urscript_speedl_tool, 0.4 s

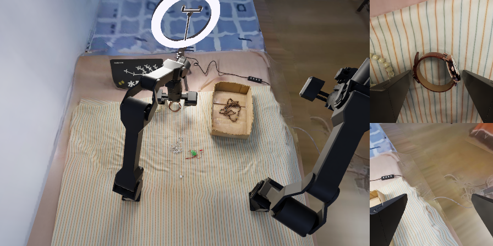R 455 530 377, 40 69 60, 84 -3 -54, 86. L -30 815 523, 0 100 1, 100 0 -7, 68. Camera 831, 1 88 48, 100 -2 0

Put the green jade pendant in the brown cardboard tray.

speedl(in_tool([0.000, 0.000, 0.000, 0.00, 0.00, 0.00]), a=5) # right
rq_move(0) # right
speedl(in_tool([0.003, 0.000, -0.058, 0.00, 0.00, 0.00]), a=5) # left
rq_move(51) # left
